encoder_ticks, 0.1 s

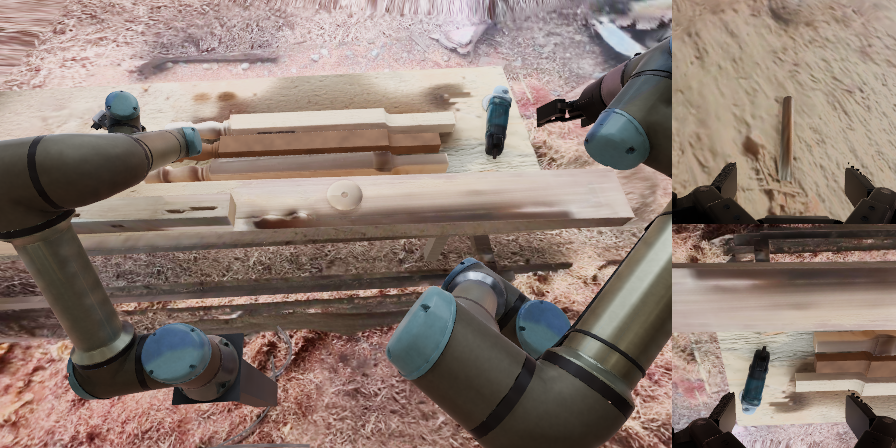R joints 45 -127 111 -95 -71 -40, 371 -432 423, 46 1 -89, 2 100 2, 88. L joints 95 -58 102 -151 -66 127, 650 675 69, 24 43 -87, 88 -47 2, 88. Camera -162 43 1017, 48 -1 -88, -5 -100 -2
2555,604,3316,969,1242,1597,88,3133,1386,3205,325,1293,3498,88

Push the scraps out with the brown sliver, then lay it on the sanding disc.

2555,604,3316,969,1242,1597,88,3135,1397,3206,311,1301,3517,88
